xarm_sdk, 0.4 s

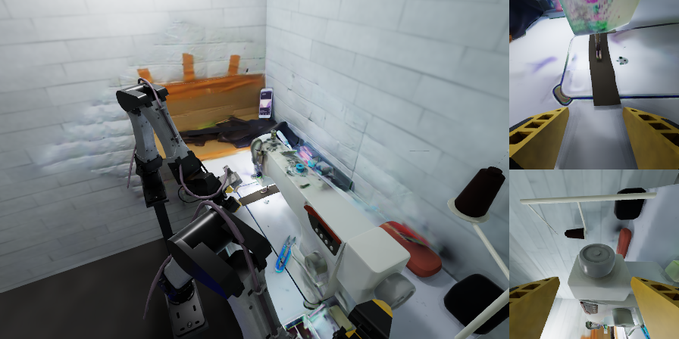R 312 -539 169, 98 22 4, 4 2 -100, 93. L 255 27 25, 78 7 -62, 1 -100 -10, 71. Camera 19 -639 680, 35 72 -60, 90 -43 0
right.set_servo_cartesian([312.2, -539.2, 169.3, -87.8, 0.8, -77.5])
right.set_gripper_position(844)
left.set_servo_cartesian([254.9, 27.1, 24.5, -170.9, -51.4, -6.3])
left.set_gripper_position(639)

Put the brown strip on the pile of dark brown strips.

right.set_gripper_position(850)
left.set_servo_cartesian([268.4, 15.5, 60.6, -178.0, -57.3, 1.2])
left.set_gripper_position(645)
